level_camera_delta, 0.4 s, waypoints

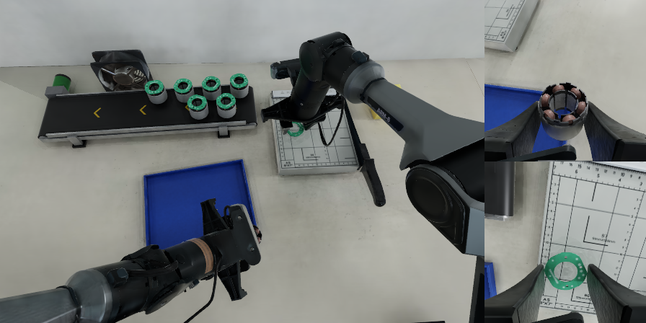R 116 542 368, -3 100 9, 98 2 20, 43. L 6 552 125, 52 76 39, 33 25 -91, 43. Camera 589, 0 89 46, 100 0 0

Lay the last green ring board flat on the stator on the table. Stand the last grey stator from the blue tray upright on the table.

R500501499500500500489 L553505471498499470494
